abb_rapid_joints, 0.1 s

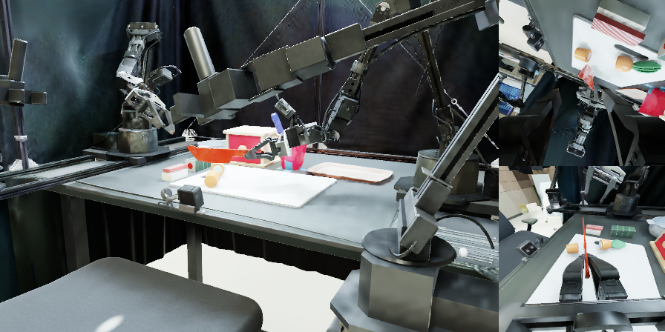R joints 3 19 50 -22 -56 10, -97 -13 84, -37 89 -25, 93 38 -4, 4. L joints -61 -33 67 -100 -45 45, -140 222 144, -12 -84 -52, 92 10 -38, 50. Camera -985 -524 287, 85 48 -22, 50 -87 0
T_ROB_R: MoveAbsJ [2.9,18.5,50.0,-22.5,-56.2,10.1], vmax, fine, tool0;
T_ROB_R: g_MoveTo 4.2;
T_ROB_L: MoveAbsJ [-60.6,-32.8,67.4,-100.4,-45.4,44.6], vmax, fine, tool0;
T_ROB_L: g_MoveTo 49.6;

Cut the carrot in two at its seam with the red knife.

T_ROB_R: MoveAbsJ [12.8,15.8,56.6,1.5,-59.1,5.1], vmax, fine, tool0;
T_ROB_R: g_MoveTo 0.0;
T_ROB_L: g_MoveTo 50.5;
